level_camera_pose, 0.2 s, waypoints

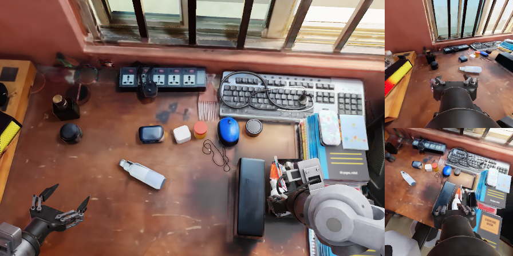R 208 839 171, -8 95 30, 96 -1 29, 38. L -305 875 192, 28 58 76, 94 -2 -33, 90. Camera 989, 0 92 39, 100 0 0
R552710293492595530596499529038 L424719298528558576594498467090

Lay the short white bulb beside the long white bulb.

R560714291493595530597500523038
